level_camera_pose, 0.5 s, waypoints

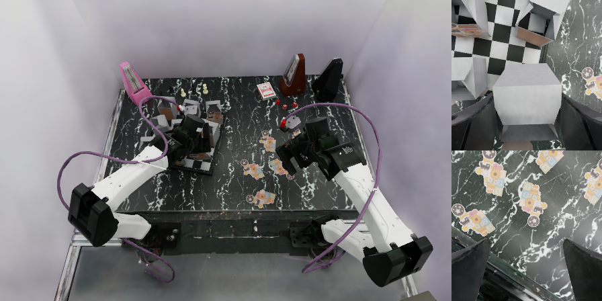R 203 755 386, -34 78 52, 79 -7 61, 88. L -128 788 463, 9 72 69, 99 -11 -1, 62. Camera 956, -3 88 48, 100 3 0
R551689346466578552579493561088 L468697366509572569599489499062

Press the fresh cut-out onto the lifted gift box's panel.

R551689346466578553579493561089 L469711366502581559600498499058
